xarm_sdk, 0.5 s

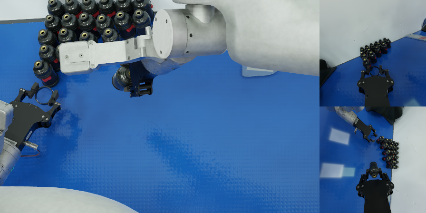R 392 25 187, 23 56 -80, 91 17 38, 39. L 417 247 66, 95 -24 -20, -28 -93 -22, 39. Camera 5 -202 861, 42 22 -88, 10 -98 -19
right.set_servo_cartesian([391.7, 25.3, 187.0, 154.7, -28.0, 113.2])
right.set_gripper_position(475)
left.set_servo_cartesian([416.6, 246.7, 66.1, -131.7, -72.7, -63.6])
left.set_gripper_position(468)

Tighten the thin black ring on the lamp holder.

right.set_servo_cartesian([388.3, 25.8, 181.8, 148.6, -25.2, 111.5])
right.set_gripper_position(0)
left.set_servo_cartesian([431.0, 171.3, 81.4, -102.3, -65.3, -92.8])
left.set_gripper_position(0)
